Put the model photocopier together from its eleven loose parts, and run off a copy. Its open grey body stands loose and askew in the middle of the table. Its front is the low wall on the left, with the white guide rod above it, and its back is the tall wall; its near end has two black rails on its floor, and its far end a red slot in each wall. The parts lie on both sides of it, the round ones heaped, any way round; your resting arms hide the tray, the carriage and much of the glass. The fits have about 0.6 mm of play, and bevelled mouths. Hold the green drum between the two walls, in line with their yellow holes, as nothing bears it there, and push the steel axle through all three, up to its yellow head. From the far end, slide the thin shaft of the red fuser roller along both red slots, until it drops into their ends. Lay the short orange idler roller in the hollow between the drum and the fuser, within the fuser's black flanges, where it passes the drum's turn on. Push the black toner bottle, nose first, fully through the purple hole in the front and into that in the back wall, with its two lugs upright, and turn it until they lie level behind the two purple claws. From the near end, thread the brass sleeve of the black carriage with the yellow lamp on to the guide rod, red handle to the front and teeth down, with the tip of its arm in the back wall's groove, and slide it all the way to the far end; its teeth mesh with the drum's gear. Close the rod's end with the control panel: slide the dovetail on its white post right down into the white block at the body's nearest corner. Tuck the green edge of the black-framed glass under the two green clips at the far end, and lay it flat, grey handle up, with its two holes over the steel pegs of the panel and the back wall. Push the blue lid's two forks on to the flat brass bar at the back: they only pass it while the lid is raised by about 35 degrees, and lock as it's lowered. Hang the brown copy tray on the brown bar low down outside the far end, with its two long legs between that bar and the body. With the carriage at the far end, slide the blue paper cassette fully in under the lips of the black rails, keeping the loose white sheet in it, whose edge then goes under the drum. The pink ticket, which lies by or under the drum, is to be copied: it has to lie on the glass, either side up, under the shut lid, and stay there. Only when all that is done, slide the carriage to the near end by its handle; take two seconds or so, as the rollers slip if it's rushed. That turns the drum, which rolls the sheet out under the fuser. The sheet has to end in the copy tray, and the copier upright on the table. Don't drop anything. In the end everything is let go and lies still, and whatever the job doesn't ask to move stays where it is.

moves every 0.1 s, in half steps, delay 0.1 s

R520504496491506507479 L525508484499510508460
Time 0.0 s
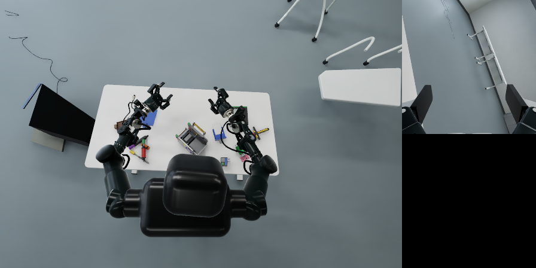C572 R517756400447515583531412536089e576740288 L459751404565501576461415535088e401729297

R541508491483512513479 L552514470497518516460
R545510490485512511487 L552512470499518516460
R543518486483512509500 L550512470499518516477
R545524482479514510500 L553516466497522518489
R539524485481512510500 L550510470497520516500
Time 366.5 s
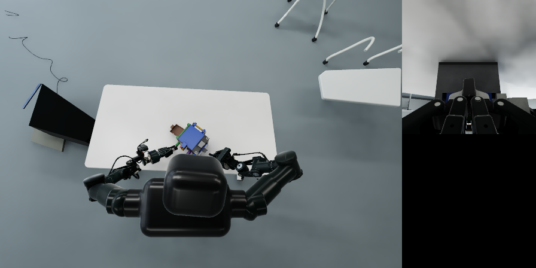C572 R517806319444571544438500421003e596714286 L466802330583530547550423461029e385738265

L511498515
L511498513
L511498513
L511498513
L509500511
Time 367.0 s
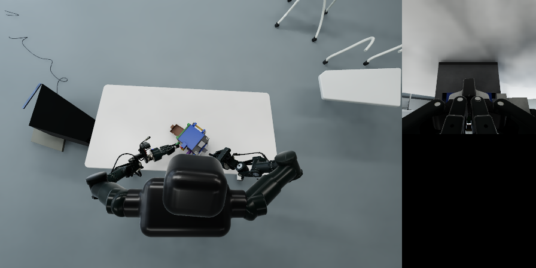C572 R517806319444571544438500421003e596714286 L468802333583530547550423460029e387740267

L505500508
L502498504
hold
hold
L502498502500502500478
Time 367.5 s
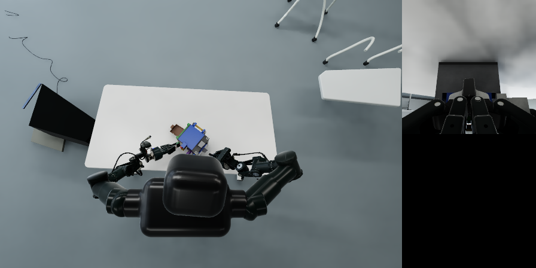C572 R517806319444571544438500421003e596714286 L469802334583530547550423460029e388740268

L502498502500502500478
L500500500500500500488
L500500500500500500490
L500500500500500500490
L500500500500500500490
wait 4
L500506500498500504490
L500512500497500510490
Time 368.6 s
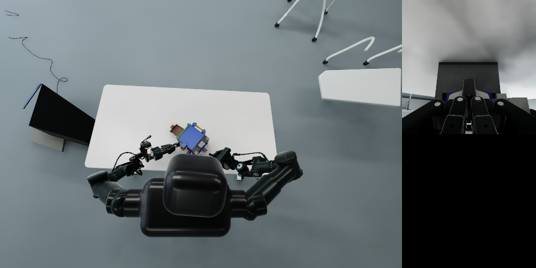C572 R517806319444571544438500421003e596714286 L469802334583530546550423460017e388740268

L500510500497500508490
L498510502507500517490
L498510502518502529490
L498510500521502530490
L496510498521500530490
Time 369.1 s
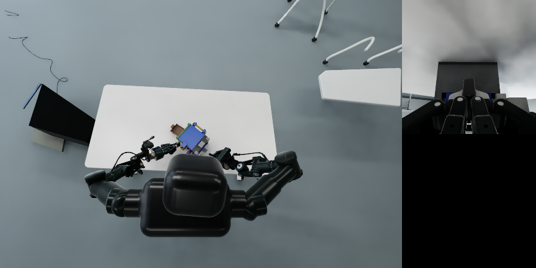C572 R517806319444571544438500421003e596714286 L470803335579538549560435453017e385738269

L496510498521500532490
L496510498521500532490
L498508498521500530490
L498508498521502530490
L498508498521502530490
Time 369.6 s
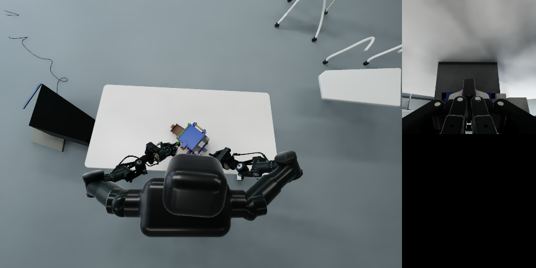C572 R517806319444571544438500421003e596714286 L469803335567547558574466442017e384736269

L498508498521500530490
L498508498521500530490
L498508498521502530490
L498508498521502530490
L498508498521502530490
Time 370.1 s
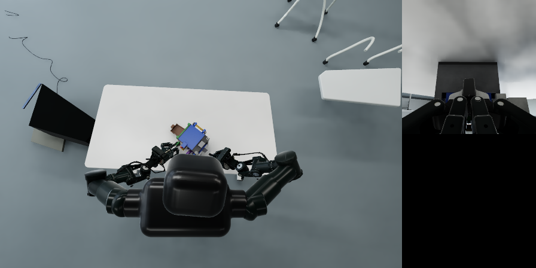C572 R517806319444571544438500421003e596714286 L469803336554550568578500437017e385737270

L500508496509500517490
L500508496
L500508496
L500506496
L500506496
L500508496
L500508496
L500506496
L500506496
L500506496
L500506496
L500506496
L500506496
L502502498502502498516
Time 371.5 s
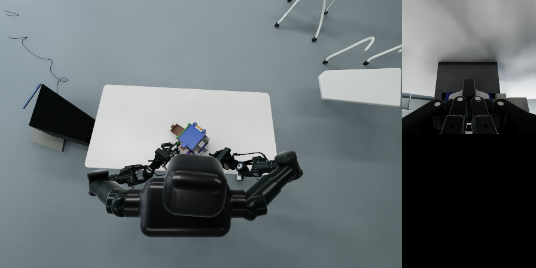C572 R517806319444571544438500421003e596714286 L469803336549550571578512438017e386738270

L502498502508504495516
L502498500506502498511
hold
L502498498489500487500
L502496498480502474500
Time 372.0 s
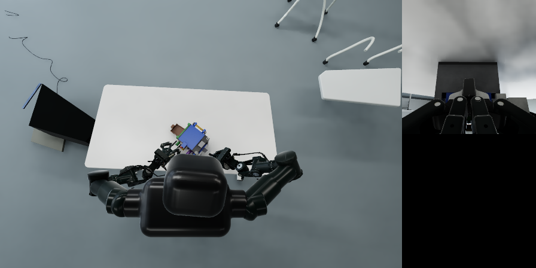C572 R517806319444571544438500421003e596714286 L469803336552547571577509437031e386738270

L494496504480500472500
L492498505478498474500e489484509
L496496502478500474500e493486509
L496496502480502474500
L494498504478500472500
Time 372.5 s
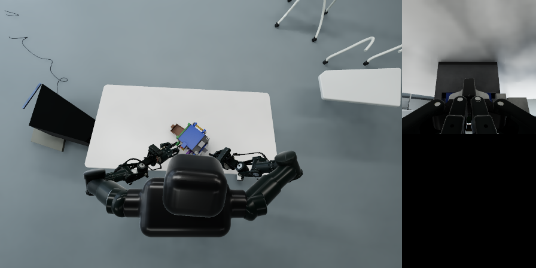C572 R517806319444571544438500421003e596714286 L470803335565546560575475438031e384735271

L496500504478498472500
L496500502478498474500
L500500500478500472500
L500500500478500472500
L498502500476500472500
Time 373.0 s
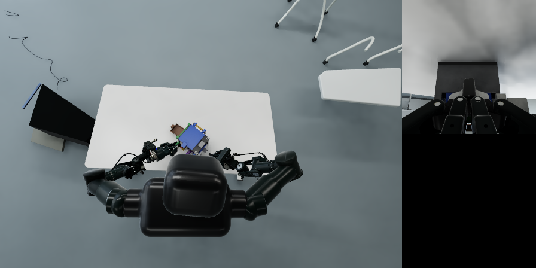C572 R517806319444571544438500421003e596714286 L470802335577539551563443448031e385736271

L500502500476500472500
L500502502478500472500
L500500500489500483500
hold
hold
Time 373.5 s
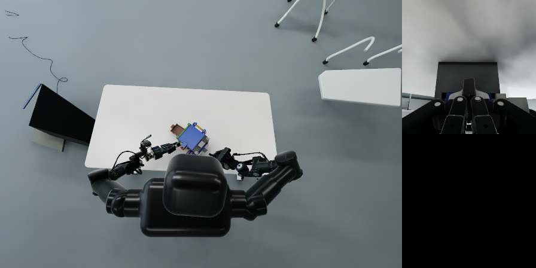C572 R517806319444571544438500421003e596714286 L470802335584530545549423459031e388739271

hold
hold
L500500500500500500475
L500500500500500500475
L500500500500500500486
L500500500500500500489
